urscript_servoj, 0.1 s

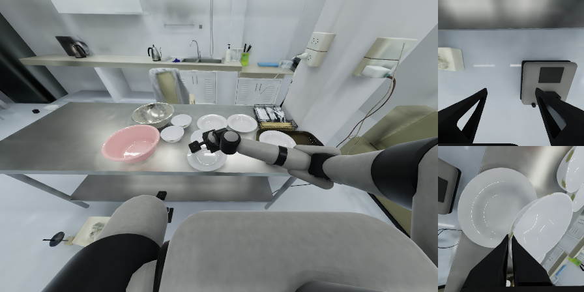R joints -38 18 -66 -110 -54 45 -71, 499 97 119, 37 20 -91, 79 44 42, 5. L joints 41 35 18 -121 14 66 -14, 253 351 -175, 15 1 -99, 0 -100 -1, 89. Torso joints 654. Base. Camera 67 61 582, 69 -2 -72, 0 -100 2
servoj([-0.6680, 0.3134, -1.1543, -1.9222, -0.9450, 0.7891, -1.2372]) # right
rq_move(241) # right
servoj([0.7178, 0.6095, 0.3125, -2.1043, 0.2423, 1.1501, -0.2527]) # left
rq_move(3) # left
set_torso([0.654])
set_base([0.000, 0.000, 0.0000])

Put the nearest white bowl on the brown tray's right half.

servoj([-0.6463, 0.4494, -1.1082, -2.0142, -0.9231, 0.8292, -1.2210]) # right
rq_move(255) # right
rq_move(4) # left
